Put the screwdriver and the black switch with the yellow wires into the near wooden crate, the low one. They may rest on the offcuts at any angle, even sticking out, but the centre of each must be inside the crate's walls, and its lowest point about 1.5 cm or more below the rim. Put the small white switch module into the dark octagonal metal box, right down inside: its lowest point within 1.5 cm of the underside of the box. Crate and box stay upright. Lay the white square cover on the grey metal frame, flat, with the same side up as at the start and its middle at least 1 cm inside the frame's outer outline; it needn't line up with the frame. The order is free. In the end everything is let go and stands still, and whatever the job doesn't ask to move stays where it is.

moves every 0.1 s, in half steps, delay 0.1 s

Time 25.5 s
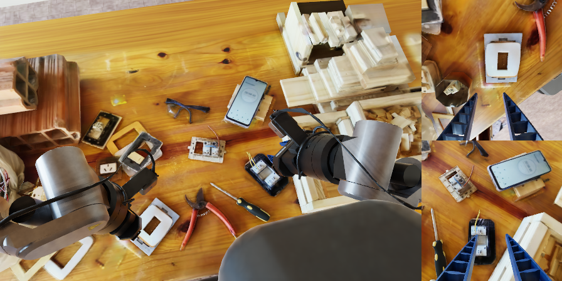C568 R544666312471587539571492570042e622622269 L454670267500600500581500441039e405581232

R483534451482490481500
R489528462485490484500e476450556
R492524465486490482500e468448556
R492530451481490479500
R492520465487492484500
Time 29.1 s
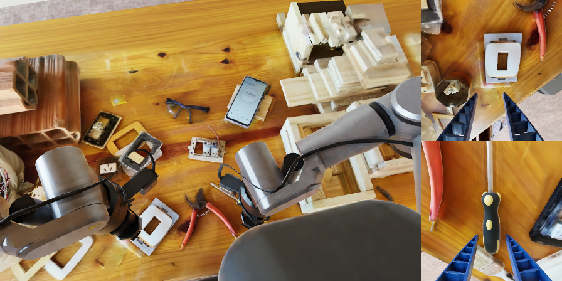C568 R537694277512599492551501586042e584596300 L454670267500600500581500441039e405581232

R501504502
hold
hold
hold
R500500500500500500460
R500500500500500500460
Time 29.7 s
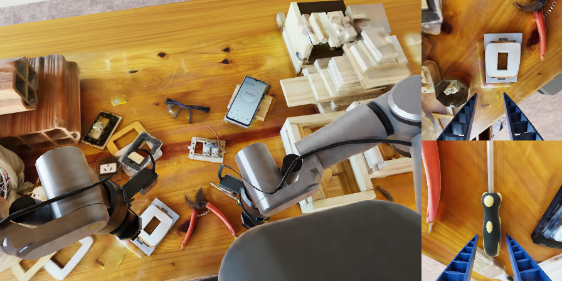C568 R537695277512599492552501586035e583595300 L454670267500600500581500441039e405581232

R500500500500500500472
R500500500500500500480
R500500500500500500480
R500500500500500500480
R500478500
R500456500
R497428503
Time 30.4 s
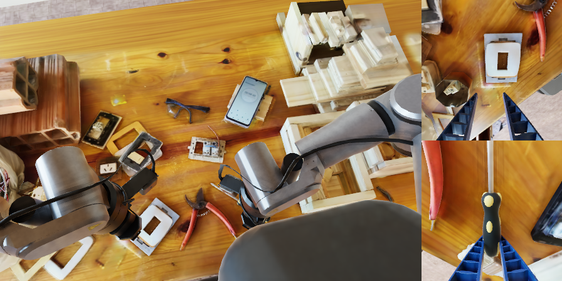C568 R538692277512599492552501586021e584593300 L454670267500600500581500441039e405581232

R497410503
R504398509
R513394514e528410488
R510436511e517438490
R501478511
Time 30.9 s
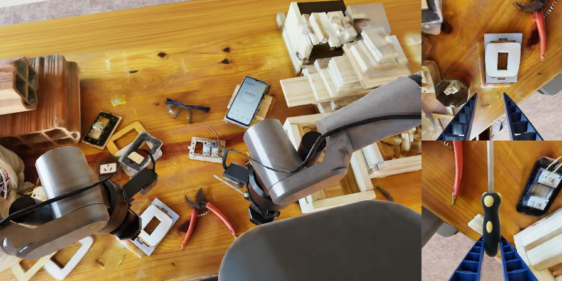C568 R539670277512599491552501586021e588579299 L454670267500600500581500441039e405581232

hold
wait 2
R517490506502512499490
R532480512502526499490
R549480518500534498490
R558484523500536498490e563464470
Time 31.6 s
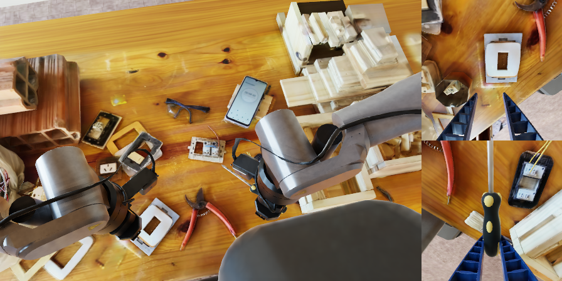C568 R543667279512599492561500579021e594575297 L454670267500600500581500441039e405581232

R565492522500538498490e564466466
R566496527502536499490
R566500525500536498490
R566502523500538498490
R567504521500540498490
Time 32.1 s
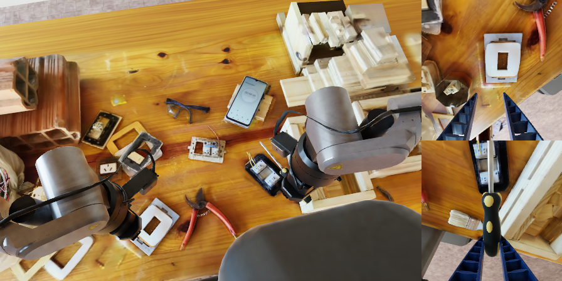C568 R561665286509599489585498553021e611570287 L454670267500600500581500441039e405581232

R566504523500540498490
R566502525500538498490
R566502525500538498490
R563502520500534498490
R553502517500528498490
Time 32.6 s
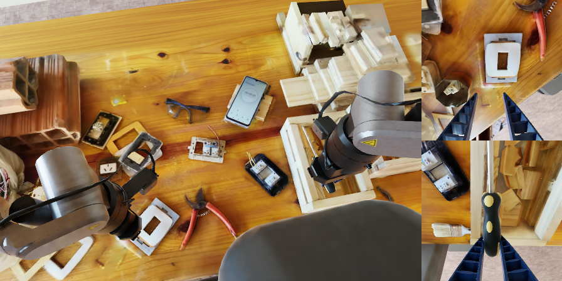C568 R575666292507599488596496526021e623569278 L454670267500600500581500441039e405581232

R542502513499524498490
R531502508498516500490
R525502506500514500490
R523502506500514500490
R519502507500512498490
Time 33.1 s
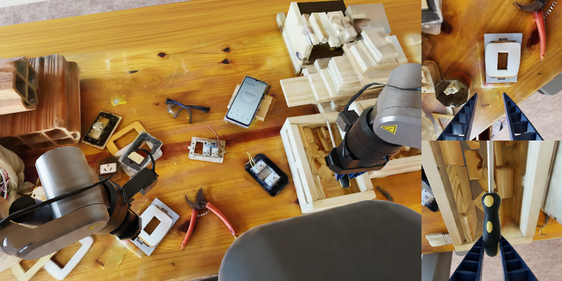C568 R584666295506599487599496510021e628569272 L454670267500600500581500441039e405581232

R516502504498510500490
R514502503498508500490
R516502504500510500490
R514500503500508498490
R514500503500508498490
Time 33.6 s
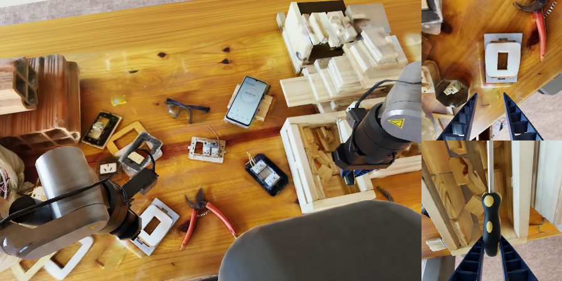C568 R587666296505599486600495502021e629569270 L454670267500600500581500441039e405581232

R510500502500506500490
R506502500
hold
hold
hold
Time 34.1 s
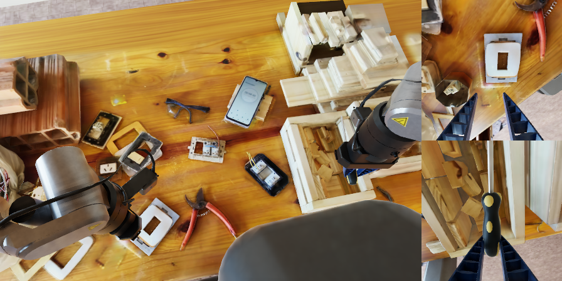C568 R589666297504599486600495499021e630570269 L454670267500600500581500441039e405581232

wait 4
R502518500
R501534502
R502544499
R500542498
R500538498
R500522500e498520510
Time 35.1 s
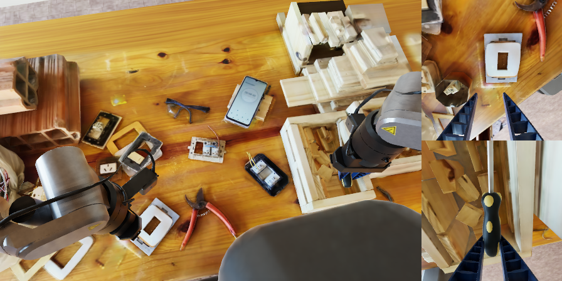C568 R589674297504599487600496498021e629572272 L454670267500600500581500441039e405581232

R500516498e500520506
R500518500498498500490
R500520498
R498516501
R500514500
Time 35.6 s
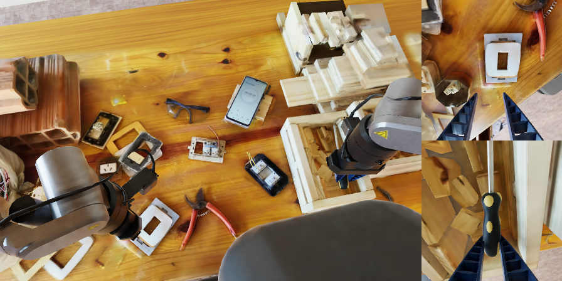C568 R589679297505599486600495499021e628575274 L454670267500600500581500441039e405581232

R500512500
R500512500
R500512500
R500508502
hold
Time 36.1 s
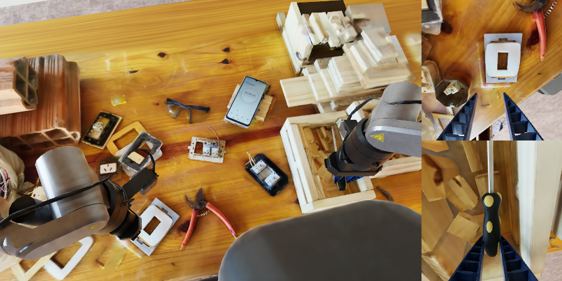C568 R589682297505599486600495499021e628576275 L454670267500600500581500441039e405581232

hold
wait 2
R500500500500500500514
R500500500500500500507
R500500500500500500505
hold
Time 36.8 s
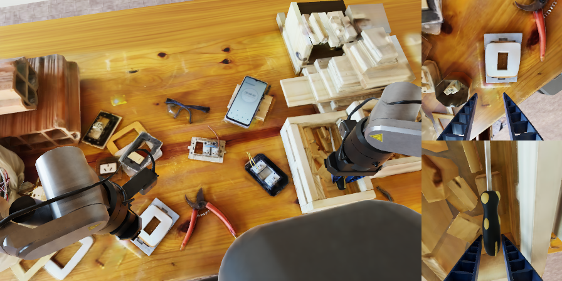C568 R589682297505599486600495499028e628576275 L454670267500600500581500441039e405581232

hold
hold
R500480500
R500460500
R493432504
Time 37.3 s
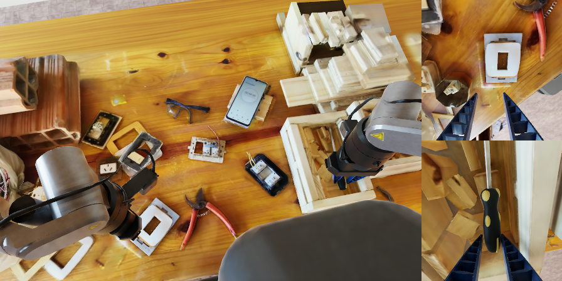C568 R589680296505599485600495499028e628575274 L454670267500600500581500441039e405581232

R486416507
R460434513503486503500
R438462518505472503500
R452482509503478503500
R451492508501480502500
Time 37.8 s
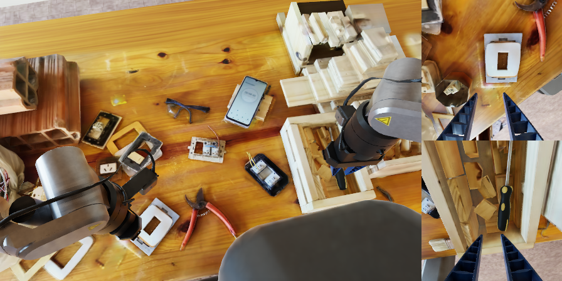C568 R582666298505599487600496509027e626572275 L454670267500600500581500441039e405581232

R440498510501476502500
R437498511501476502500
R439500514501476502500
R432502516503474503500
R443502513503478503500
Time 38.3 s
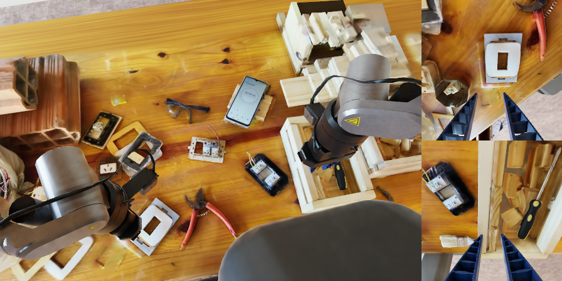C568 R566667301506599489595498531027e616573285 L454670267500600500581500441039e405581232

R446514511501476502500
R439526514501470502500
R453522507501478502500e454500528
R462530505501480502500e459504523
R465538510502476500500
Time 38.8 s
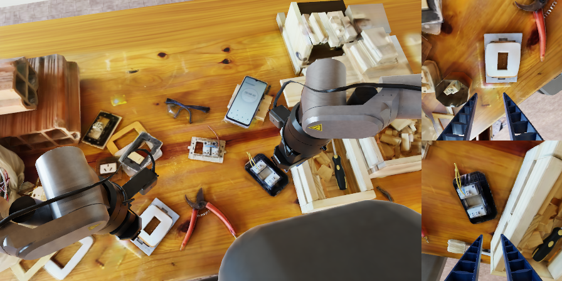C568 R553672303505600492587499550027e605576293 L454670267500600500581500441039e405581232

R464540505501478502500
R477536502500484500500
R483530502500488500500
R487526501500490500500
R490522500500492500500
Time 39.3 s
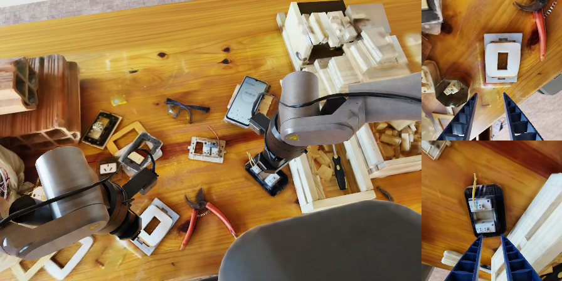C568 R547680305505600494579500561027e599580296 L454670267500600500581500441039e405581232

R492516500500492500500
R494512500500494500500
R496512501500496500500
R496512501500496502500
R494512500500496502500
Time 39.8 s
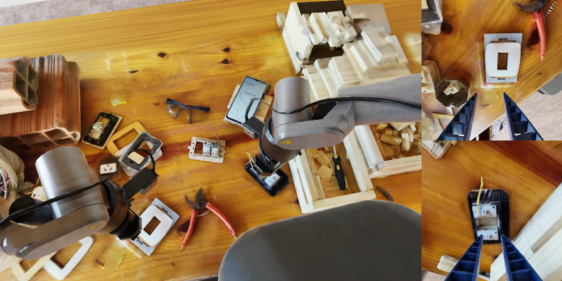C568 R545683305505600494575500566027e596582297 L454670267500600500581500441039e405581232

R496512501500496500500
R498508501
R500502500
hold
hold
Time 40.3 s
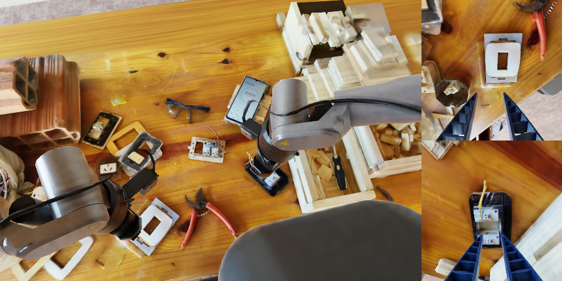C568 R544685305505600494574500567027e595583298 L454670267500600500581500441039e405581232

hold
R500498500500498500540
R500498500500498500540
R500516498500498500540
R500530498500496500536
R501534496500496500524
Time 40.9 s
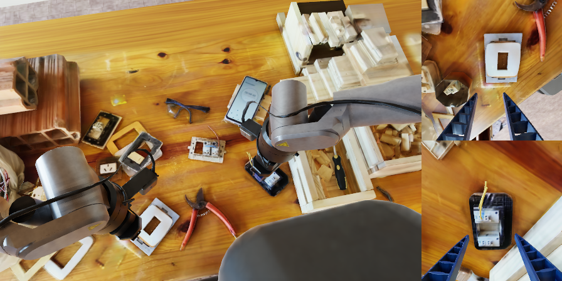C568 R544688305505600495573500569084e595585298 L454670267500600500581500441039e405581232

R500528498500496500511
R500522498e500526500
R502518499e502524499
R500514498
R500512500500498500500
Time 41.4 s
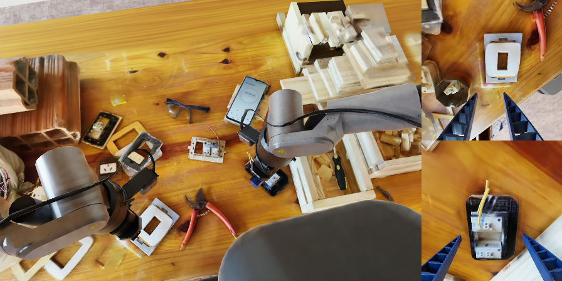C568 R544693305505600495571500570094e594589298 L454670267500600500581500441039e405581232

R498512500
R500514498
R500512500
R502508500
hold
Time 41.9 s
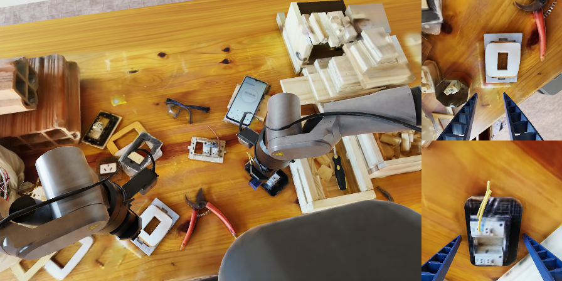C568 R544695305505600495571500571094e594591298 L454670267500600500581500441039e405581232

hold
hold
R502502500500498500460
R502502500500498500460
R500502498500500500460
R500502498500500500460
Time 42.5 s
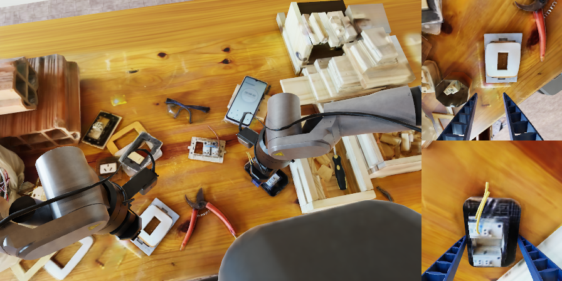C568 R544695305505600495570500571075e594591298 L454670267500600500581500441039e405581232

R500502498498500500460
R500502498498500500460
R500480498
R500458498
R499424504
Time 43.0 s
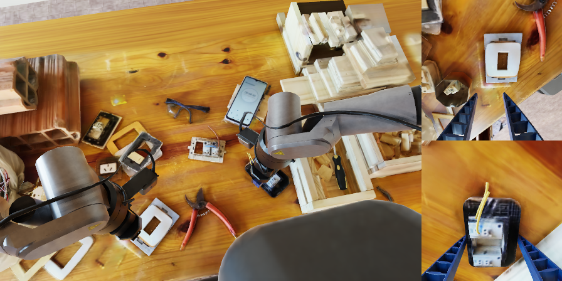C568 R544692304505600494570501571075e595588298 L454670267500600500581500441039e405581232

R497406505
R496394507
R496390507
R498430508
R496474507
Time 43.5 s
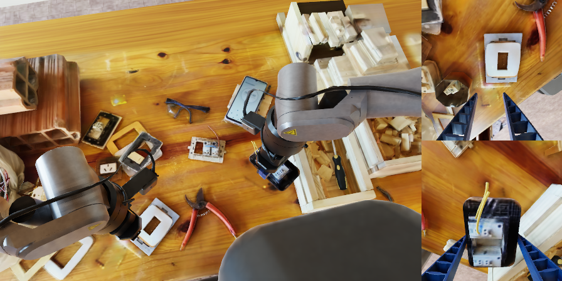C568 R544671304505600494570501571075e598578296 L454670267500600500581500441039e405581232

hold
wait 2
R519486507502508500490
R538476514502518500490
R556478522500528500490
R564486526500530500490
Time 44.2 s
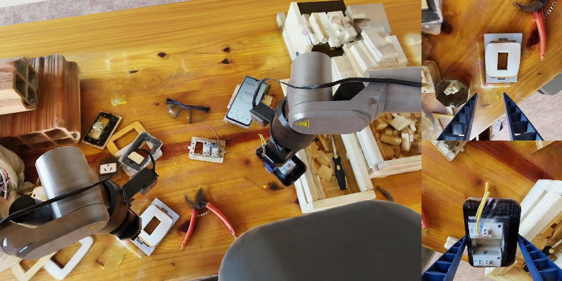C568 R549667306504600494576500565075e603575293 L454670267500600500581500441039e405581232

R554492522500524498490
R555500520500526498490
R562502524500530500490
R555504520500526500490e531488477
R553504519500524500490e526488478
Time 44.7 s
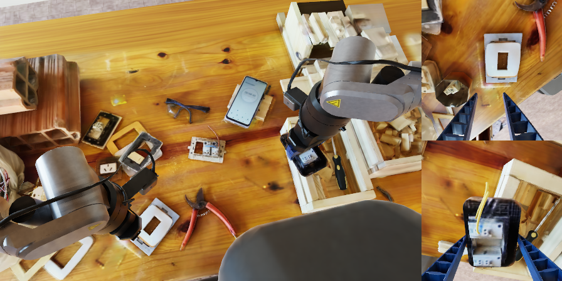C568 R563665312504600494589500546075e613573288 L454670267500600500581500441039e405581232

R552500521500524500490
R552500523502524500490
R534502513500516500490
R529502509500514500490
R527502509500514500490
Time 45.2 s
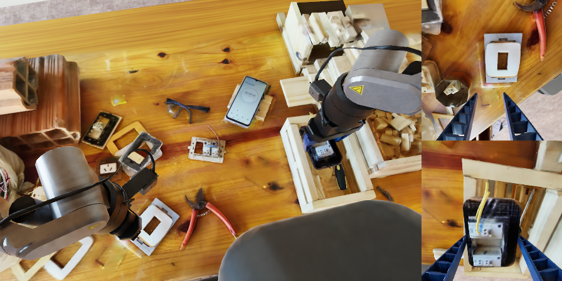C568 R574666316502600494595500530075e618572283 L454670267500600500581500441039e405581232

R527502509500514500490
R521502507500510500490
R517502506500508500490
R515502506500508502490
R515502506500508502490
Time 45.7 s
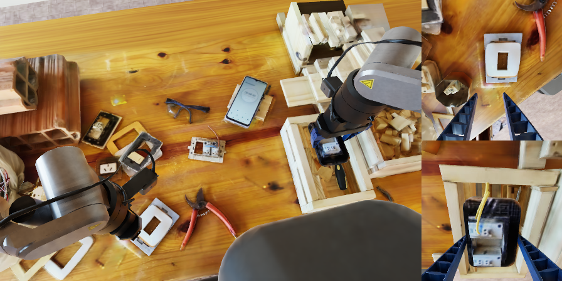C568 R579666318502600493598500522075e620572282 L454670267500600500581500441039e405581232

R516502504500508500490
R514502503500506500490
R512500503
R506500501
hold
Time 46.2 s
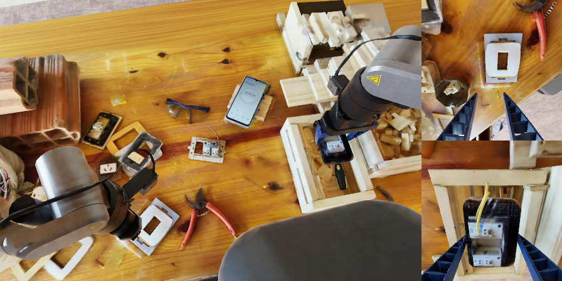C568 R581666319501600493598500518075e621572281 L454670267500600500581500441039e405581232

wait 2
R502518500
R502532500500502500490
R502530499
R500524498
R500520500
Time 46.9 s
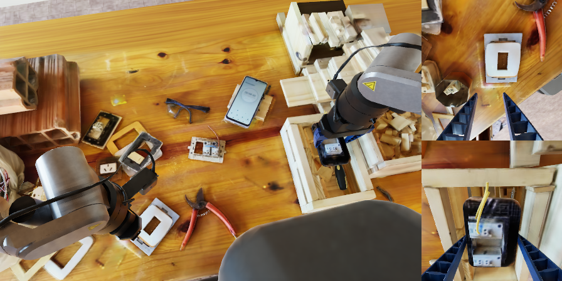C568 R582670319501600493599500516075e621574281 L454670267500600500581500441039e405581232

R500520500
R500516500
R500514500
R500514500
R500514500
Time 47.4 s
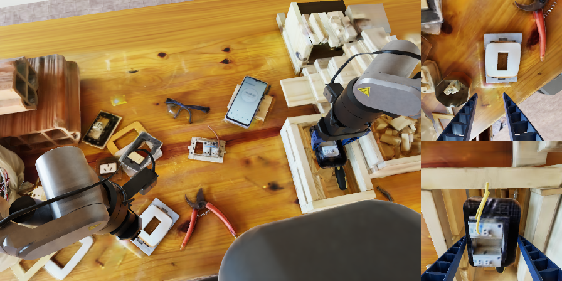C568 R581674319501600493599500516075e620575282 L454670267500600500581500441039e405581232

R500514500
R500508500
hold
hold
hold
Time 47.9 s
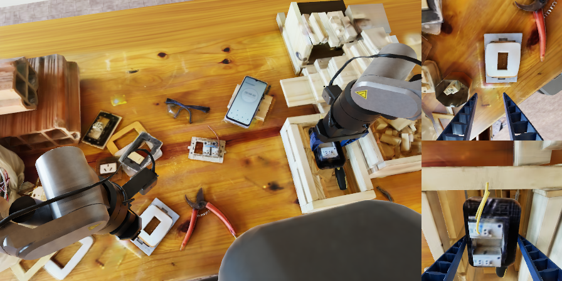C568 R581676319501600493599500516075e620576283 L454670267500600500581500441039e405581232

R500502500500502500514
R500500500498502500510
R500500500498500500509
hold
hold
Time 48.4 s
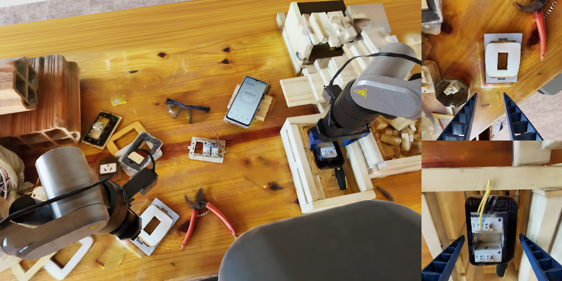C568 R582676319501600493599500516084e620576283 L454670267500600500581500441039e405581232

hold
R500484500
R500468500
R497444503
R497432503
R497420505
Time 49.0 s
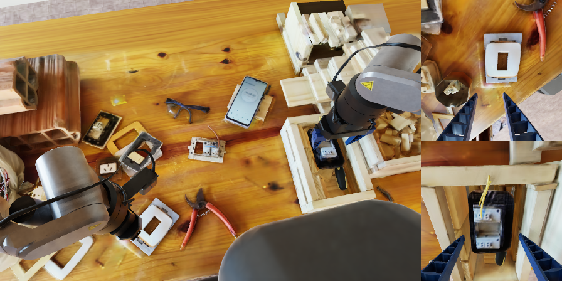C568 R582669318501600491599500515084e621574282 L454670267500600500581500441039e405581232

R497412503
R497444505
R497480505
hold
hold
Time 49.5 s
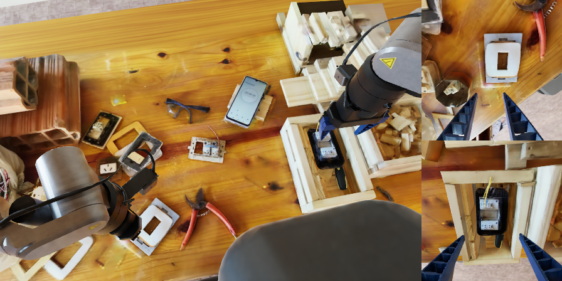C568 R581657319501600492599500516084e622569279 L454670267500600500581500441039e405581232

hold
hold
hold
hold
hold
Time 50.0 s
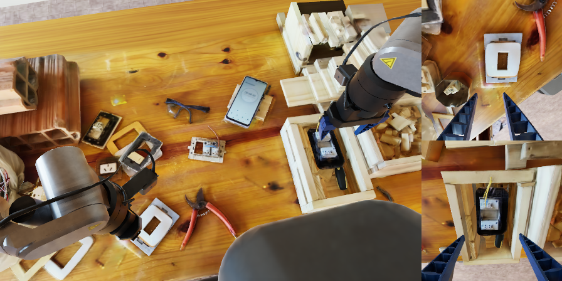C568 R581657319501600492599500516084e622569279 L454670267500600500581500441039e405581232

hold
hold
hold
hold
hold
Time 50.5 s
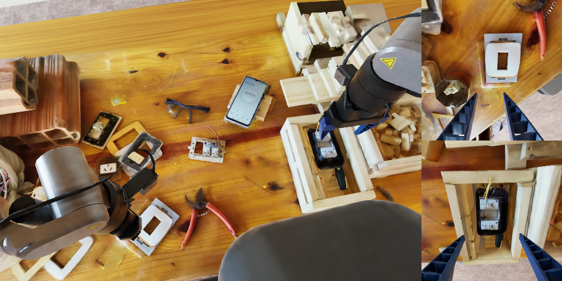C568 R581657319501600492599500516084e622569279 L454670267500600500581500441039e405581232

done
